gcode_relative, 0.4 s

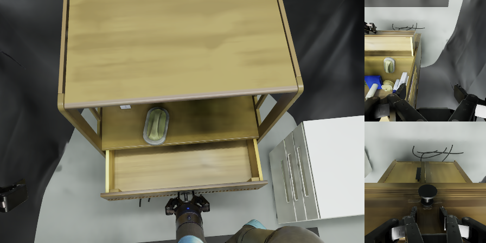R 378 0 116, 57 0 -82, -1 100 -1, 44. L 372 364 574, 46 -1 -89, 1 100 0, 87. Camera 257 24 1170, 34 -3 -94, -8 -100 0

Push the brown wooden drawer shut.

T1 G91 G1 X82.5 Y0.2 Z0.3 A0.0 B0.0 C0.0 S44.2
